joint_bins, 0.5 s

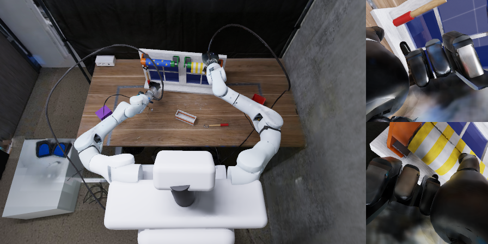R joints 8 -41 -68 -107 -45 -45 48, 720 -108 303, 33 -3 -94, -94 10 -33, 52, tips -28 -130 246, -26 -195 247, -5 -142 145, 20 -138 143, 37 -147 131. L joints 17 59 57 -103 103 -18 -15, 671 246 120, 68 51 -52, 62 -78 5, 31, tips -43 146 231, -43 187 229, -20 155 132, 0 156 130, 15 166 116. Camera -180 -10 1308, 46 2 -89, 2 -100 -2

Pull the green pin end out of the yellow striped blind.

129 131 127 131 128 127 130 41 130 124 127 129 132 128 128 128 128 128 128 128 128 128 128 128 128 128 128 128 128 128 91 128 128 128 128 128 128 128 128 128 128 128 128 128 128 128
